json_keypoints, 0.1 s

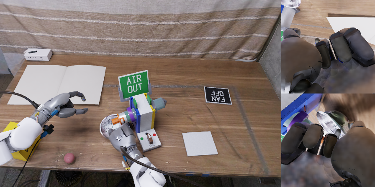R 466 81 37, 49 18 -86, -80 -29 -52, 25, tips -13 -150 234, -9 -177 233, 4 -138 136, 28 -137 128, 36 -151 114. L 560 219 147, 23 -67 -71, 95 33 0, 44, tips -58 142 223, -55 193 223, -24 140 124, -1 144 121, 16 150 113. Camera 27 -1 824, 66 -2 -75, -1 -100 1
{"right": {"points": [407.5, 60.3, 139.3, 483.8, 87.9, 48.2, 447.7, 74.7, 25.0], "thumb": [-13.1, -149.9, 234.1], "index": [-9.4, -177.0, 232.8], "middle": [3.6, -138.4, 136.0], "ring": [28.4, -136.7, 127.7], "little": [36.3, -150.9, 114.0]}, "left": {"points": [532.1, 299.2, 232.7, 589.6, 229.7, 147.4, 529.5, 209.0, 147.5], "thumb": [-58.0, 142.0, 222.5], "index": [-55.4, 193.0, 223.3], "middle": [-24.2, 140.3, 124.5], "ring": [-0.6, 143.8, 121.0], "little": [16.0, 150.3, 113.2]}}

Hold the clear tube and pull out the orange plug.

{"right": {"points": [401.5, 57.2, 148.3, 478.9, 85.4, 57.7, 440.2, 71.3, 33.0], "thumb": [-12.8, -150.8, 233.7], "index": [-9.1, -176.2, 232.4]}, "left": {"points": [532.2, 298.9, 232.8, 591.0, 229.9, 147.4, 528.1, 208.4, 147.5], "index": [-55.3, 192.7, 223.3]}}
